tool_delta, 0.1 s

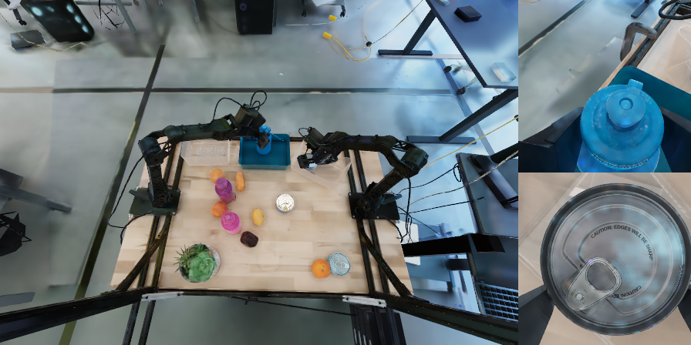R 262 891 448, -14 99 9, 96 12 25, 79. L 28 764 558, 66 62 43, 54 0 -84, 46. Camera 933, 0 91 42, 100 0 0

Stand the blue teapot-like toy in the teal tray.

R500500500500500500464 L501500499499501500463
